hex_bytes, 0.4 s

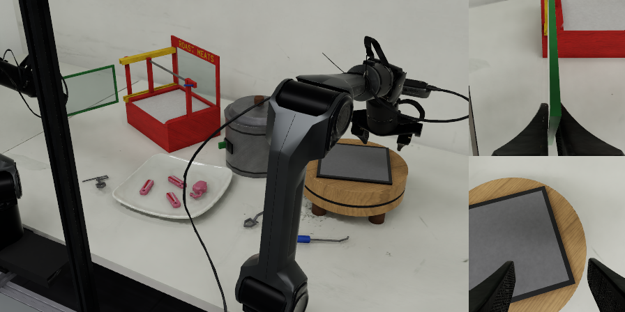R 303 521 974, 24 82 52, 90 0 -43, 62. L -453 573 1314, 64 59 49, 61 0 -79, 5. Camera 711, 0 50 87, 100 0 0

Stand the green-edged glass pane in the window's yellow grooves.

8A381A9F29A76F16E66288408058267F97FE806FFF
